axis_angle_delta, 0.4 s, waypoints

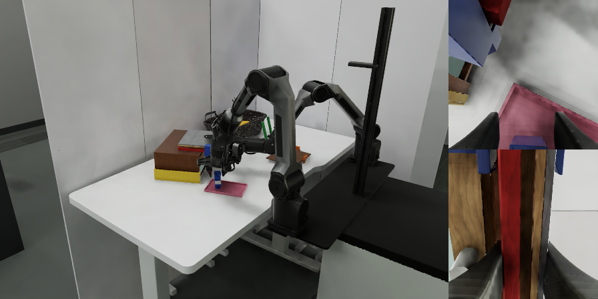R 416 129 123, 86 50 1, -1 -1 100, 26. L 331 212 53, 39 -35 -85, -66 -75 0, 37. Camera -441 1112 636, 59 -71 -38, -77 -64 1

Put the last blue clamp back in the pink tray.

right position: -0.1 0.1 -0.2; rotation: -0.03 0.98 -0.17 0.6; gripper: 0.0
left position: 0.3 -0.2 8.3; rotation: -0.35 -0.81 -0.47 0.7; gripper: 3.8
